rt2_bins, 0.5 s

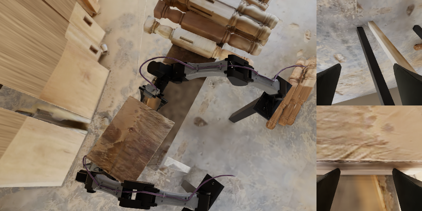R 455 113 65, -8 93 -35, 100 8 0, 87. L 383 466 -97, -3 -30 -95, 14 -94 30, 87. Camera 271 290 1239, 12 -17 -98, -80 -60 0

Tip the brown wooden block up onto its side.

0 126 132 128 125 129 126 0 131 107 117 108 125 117 0
